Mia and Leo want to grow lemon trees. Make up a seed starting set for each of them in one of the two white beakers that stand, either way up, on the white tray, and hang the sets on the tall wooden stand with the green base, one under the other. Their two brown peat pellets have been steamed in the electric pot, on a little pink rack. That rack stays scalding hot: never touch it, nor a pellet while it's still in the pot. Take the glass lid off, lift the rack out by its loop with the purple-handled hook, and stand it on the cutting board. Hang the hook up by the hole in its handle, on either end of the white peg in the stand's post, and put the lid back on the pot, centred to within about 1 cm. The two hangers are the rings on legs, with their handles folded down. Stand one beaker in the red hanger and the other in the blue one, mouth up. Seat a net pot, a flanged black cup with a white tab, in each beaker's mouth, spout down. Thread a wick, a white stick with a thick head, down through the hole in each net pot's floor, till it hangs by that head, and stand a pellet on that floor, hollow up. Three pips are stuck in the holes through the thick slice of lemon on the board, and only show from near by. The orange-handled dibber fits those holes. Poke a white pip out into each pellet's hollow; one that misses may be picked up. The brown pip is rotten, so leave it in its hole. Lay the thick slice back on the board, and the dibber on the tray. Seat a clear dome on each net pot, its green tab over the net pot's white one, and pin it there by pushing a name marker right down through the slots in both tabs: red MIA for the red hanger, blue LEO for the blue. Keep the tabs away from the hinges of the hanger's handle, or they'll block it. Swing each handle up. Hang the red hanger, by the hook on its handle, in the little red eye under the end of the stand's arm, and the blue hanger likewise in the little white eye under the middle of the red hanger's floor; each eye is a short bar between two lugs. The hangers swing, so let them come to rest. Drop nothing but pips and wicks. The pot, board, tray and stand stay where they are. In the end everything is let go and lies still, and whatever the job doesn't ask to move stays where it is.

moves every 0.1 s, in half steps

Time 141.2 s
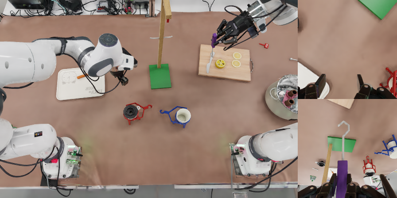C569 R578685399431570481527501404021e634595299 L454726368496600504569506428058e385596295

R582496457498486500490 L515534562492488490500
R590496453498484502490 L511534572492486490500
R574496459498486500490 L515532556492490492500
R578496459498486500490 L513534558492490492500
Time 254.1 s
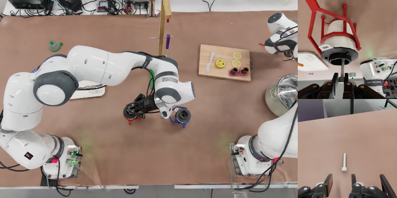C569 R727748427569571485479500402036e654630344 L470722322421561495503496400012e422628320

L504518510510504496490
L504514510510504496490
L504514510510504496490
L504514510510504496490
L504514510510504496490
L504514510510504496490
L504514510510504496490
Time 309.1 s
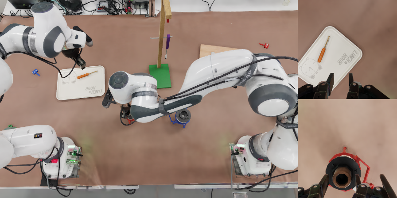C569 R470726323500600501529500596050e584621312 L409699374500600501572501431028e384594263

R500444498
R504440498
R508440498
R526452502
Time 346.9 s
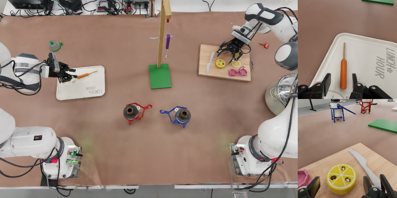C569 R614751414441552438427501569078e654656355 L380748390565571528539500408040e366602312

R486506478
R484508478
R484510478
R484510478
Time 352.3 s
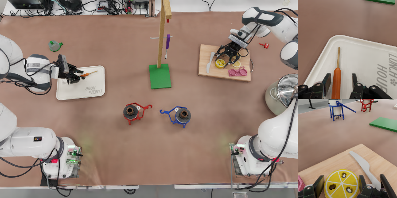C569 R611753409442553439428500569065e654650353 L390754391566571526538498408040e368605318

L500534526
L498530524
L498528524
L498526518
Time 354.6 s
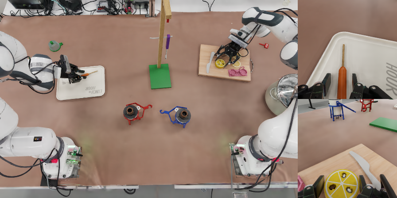C569 R611753409442553439428500569065e654650353 L390758394565571528539500408040e368608322

hold
hold
hold
L500500500500500500460
L500500500500500500460
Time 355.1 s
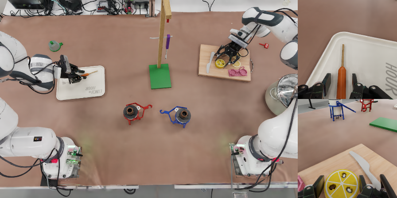C569 R611753409442553439428500569065e654650353 L390758394565571528539500408032e368608322

L500500500500500500460
L500500500500500500476
L500500500500500500485
L500500500500500500485
L500500500500500500485
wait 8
R500486498 L500482500
R500468498 L500464500
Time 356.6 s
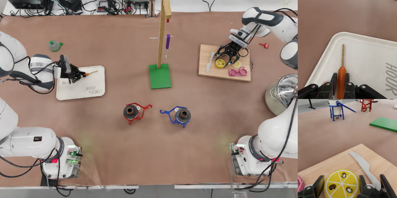C569 R611753409442553439428500569065e654650353 L390758394565571528539501408015e368607321

R494442500 L504436496500504502490
R486414502 L510414490496510506490
R464382508 L524396476492524514490
R442358511 L536384466490534522490
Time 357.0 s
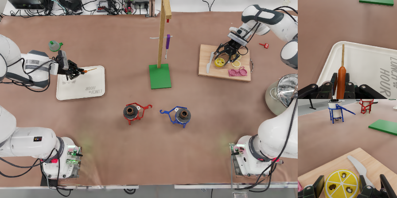C569 R608748410443554438427501569065e653648353 L392747394565573523532502405015e369602313

R420344505 L550384458490540528490
R436374499 L540418466492528522490
R430376489500504504490 L542426462494530524490
R422380473498506504490 L544432454494536528490
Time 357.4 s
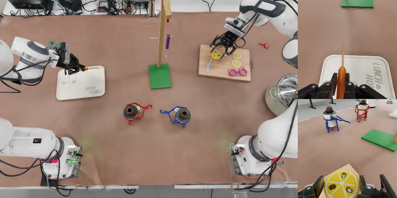C569 R596733413443555438427501568065e649641351 L399732389559580511514503401015e371596298

R408372461498508504490 L552426451492542532490
R399370443498508504490 L566416449494542532490
R393372433500506502490 L573412447498544532490
R405390427502508500490 L566422451500538530490
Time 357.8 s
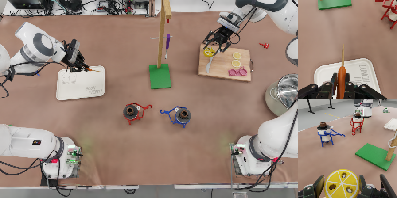C569 R580719408442552438427501569065e645632346 L409720382548588498491503400015e373593286

R419408425502508498490 L558436455500534528490
R431422425502508498490 L548446458500530526490
R457442442502508500490 L530466470498522520490
R459448440502508500490 L530468474500520518490
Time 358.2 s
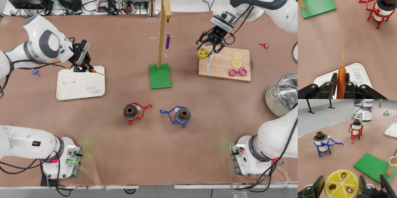C569 R569711399442553438427501569065e641622340 L418713376538592493475503403015e374593277

R453448436502510500490 L534466474500522520490
R443446429502510500490 L542460470502526522490
R457450440502508500490 L536464478502518520490
R457452434502508498490 L540460480502520520490
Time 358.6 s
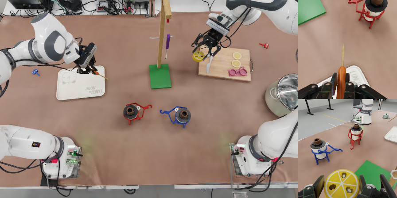C569 R561707392441553438428501569065e638616335 L424709370531595491463503407015e375593273

R455454428502508500490 L540460478504522520490
R449454420502510500490 L548456476504526522490
R463462434504510498490 L538464484504518520490
R465466428504510498490 L542464482506518520490
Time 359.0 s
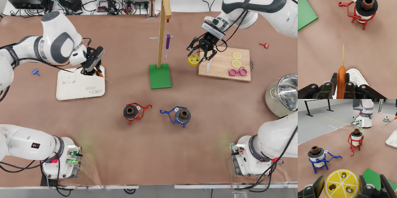C569 R553704383441552438428501570065e636611329 L431705366523597491451503413015e375593269

R463466424504510498490 L542464480506520520490
R457466414504510498490 L550460474508524522490
R471472430504508498490 L540464482506518518490
R473476424504508496490 L542464482508518518490
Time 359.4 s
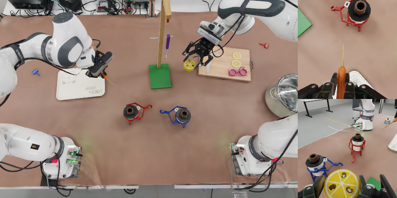C569 R547702374440552439429501570065e633607323 L438702361515599492441503419015e376593267

R471478420504508498490 L544464482510522518490
R465480412504510498490 L550462478512524520490
R477484428506510498490 L542466484508518518490
R481488422508508496490 L544466482510518518490
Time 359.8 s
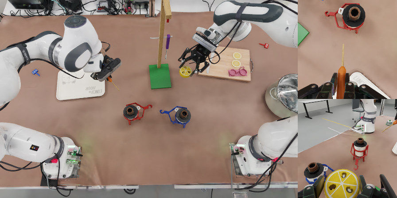C569 R541701363440551438429502571065e631603316 L446699356508600496431503427015e376593265

R483490418508508498490 L548466482512520518490
R479494408508508498490 L556464479514524518490
R487496426508508500490 L544468484512518516490
R491502422510508500490 L548468484512518514490
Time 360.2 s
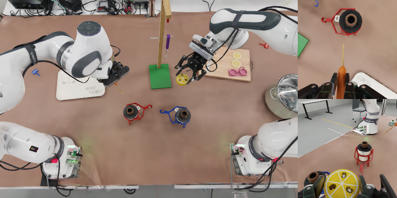C569 R536701352440551438430503571065e628599308 L453696351502600501423502437015e377594264

R495504418510508500490 L550468484514520514490
R495508408510508500490 L558466481516522516490
R501506428510508500490 L548470486514516514490
R507512424512508498490 L552470484514518514490
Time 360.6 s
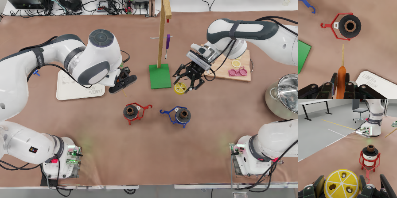C569 R533702341440551439430504572065e625597301 L460694347498600508416502447015e377594262

R511516422512508500490 L556472485514520512490
R511520412512508500490 L564470481516524514490
R515518430512508500490 L554474487512516510490
R523524430512508498490 L562476485514518510490
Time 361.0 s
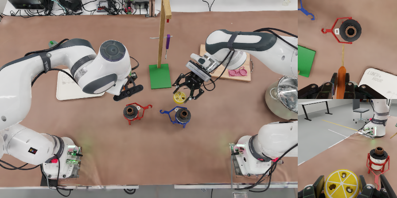C569 R532704330439550439431504572065e624595293 L466692342495599514410502456015e378594261

R531528430512508500490 L568478485516520510490
R535534422512508500490 L578478481518524510490
R543540424512508500490 L592480473520528510490
R547544430512510498490 L602482471520530508490
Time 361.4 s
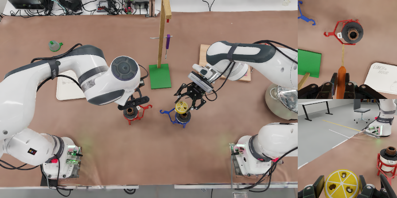C569 R535709318439550439431504572065e622594285 L475689336493596526404501471015e379594260

R545538446514510498490 L598484477518526506490
R536536466514508500490 L602486477518528502490
R530534480514508500490 L606486477518530502490
R522530492512508500490 L602488479516528500490
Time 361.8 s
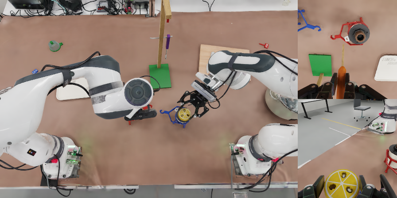C569 R539715311439552440432504573065e622594280 L485688330495593537401499487015e381594262

R516524498510508502490 L606490473516528498490
R512518500510506502490 L612490471518530496490
R510516502508506502490 L606492473516526496490
R508516502508506502490 L610492469516528494490
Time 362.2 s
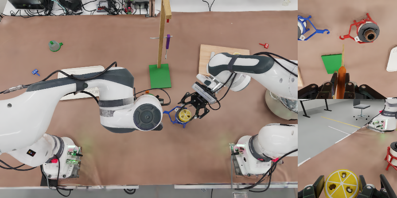C569 R540717311439553441432503573065e622594280 L495687324500588547400498503015e384594265

R506518502508506502490 L616492467518530494490
R506518502506506504490 L610494471516528492490
R506514502506506504490 L612496465514528490490
R506512502504506504490 L616498463514530490490
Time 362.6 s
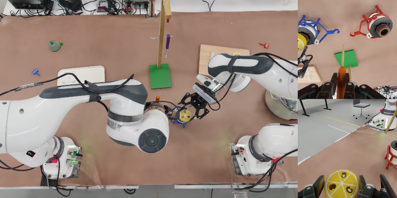C569 R540718311439554441432503573065e622594280 L506687318509583555402497520015e388594270

R506510504504506504490 L610498467512528490490
R506510504504506504490 L614500463512528488490
R506508504506506504490 L620502461512530486490
R506508504504504502490 L612504465510528486490
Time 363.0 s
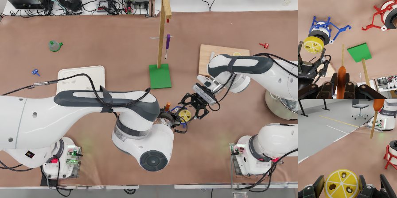C569 R540719311438553443433501574065e622594280 L517687312520577561407496535015e392595275

R506504502 L614510471508526486490
R504500502 L616514481508526486490
R502498504 L612518503504518486490
R502498504 L604522519500512488490
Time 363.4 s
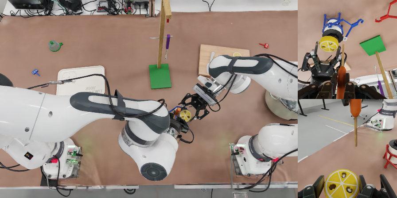C569 R540720311437553443433501575065e622594280 L528689309531571563412496547015e398597282

R502498502 L584518525496504490490
R502498502 L574516533496500492490
R502496502 L568512535496498492490
R502496500 L564508535498498492490
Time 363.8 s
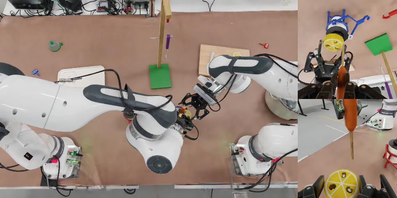C569 R540720311437553444434501575065e622594280 L533691312532572561413497549015e402599288

R502496500 L558506531498498492490
L554506529498498492490
L552506526500498492490
L552506526500498492490
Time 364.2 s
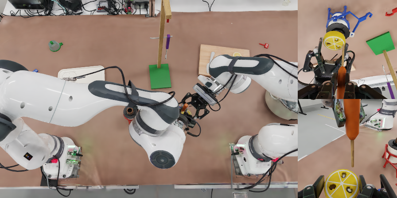C569 R540719312437554444434500575065e622594279 L536692315533572561413498550015e404601291

L552508524500498494490
L552508526498498494490
L550508524500496494490
L546506522500498494490
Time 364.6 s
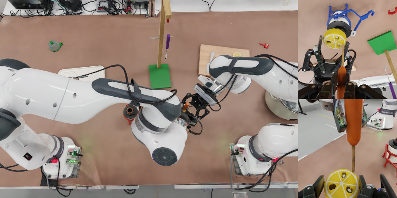C569 R541720311437554444434500575065e622594279 L538693316533572561413498550015e406602293

L542504518500498494490
L538502516500498494490
L536500514502498494490
L536500514502498494490
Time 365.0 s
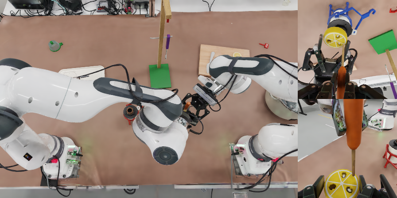C569 R541719311437554444433500575065e622594279 L539693317534572561413498550015e407603294

L532504512500496494490
L524506508498496496490
L514508504
L506504502
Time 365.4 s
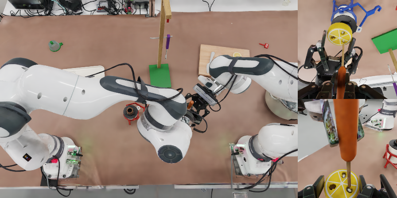C569 R541719311437554444433500575065e622594279 L543694318534571561413500549015e410605296

hold
L496494500
L494492500
L494492500
L494492500
L494492500
L494492500
L494492502
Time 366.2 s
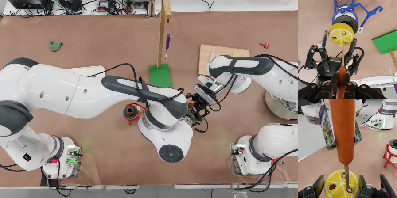C569 R541719311437554444434501575065e622594279 L543694318534572561413501549015e410605296

L494494500
L494496500
L492498500
L492502500
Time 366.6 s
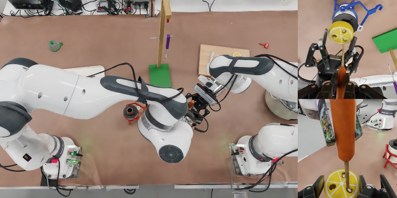C569 R541719311437554444434501575065e622594279 L543693318535571561413501549015e410605296

L492504500
L494506500
L494504500
L496502500
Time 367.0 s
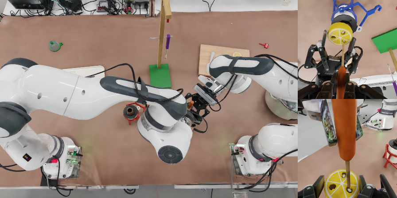C569 R541719311437554444434501575065e622594279 L543693318534571561413500549015e410605296

hold
hold
hold
hold
hold
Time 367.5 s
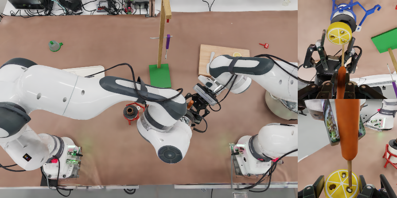C569 R541719311437554444434500575065e622594279 L542693318534571562413500549015e410604296

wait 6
R500504500 L502508500
R500508500 L502514500
R500510500 L502516500
R500514500 L504520500
R500518498 L508522500
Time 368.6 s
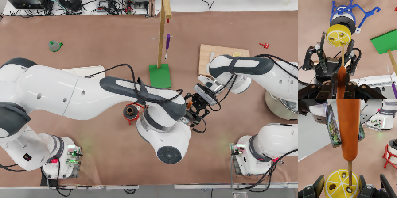C569 R541719311437554444434500575065e622594279 L541695318534571562412500548015e409604296

R500518498 L510520502
R500518498 L512518502
R500518498 L514514504
R500518498 L514512504
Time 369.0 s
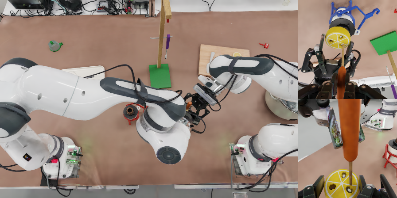C569 R541719311437554444434500575065e622594279 L541696318533571562412500548015e410605296

R500518498 L516512504
R500516498 L516512504
R498510498 L516512502
R498506500 L514510500
